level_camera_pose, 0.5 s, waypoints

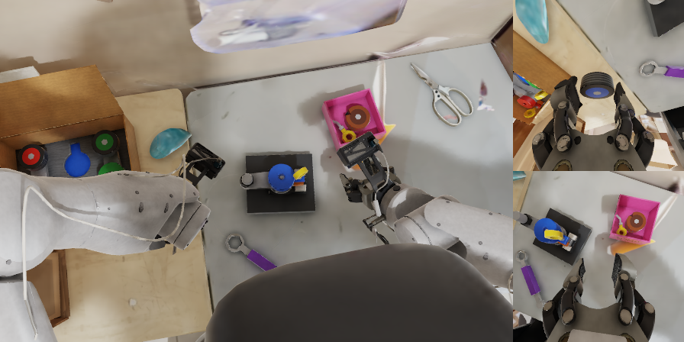R 196 972 233, -35 75 56, 86 2 51, 50. L -143 992 163, -6 98 20, 83 16 -54, 59. Camera 1088, 0 97 23, 100 0 0
R549743308465575556586502551050 L464748291494598520583516446059

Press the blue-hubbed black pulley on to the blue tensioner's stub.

R549743308465575556586502551051 L494739307525597501585478452019
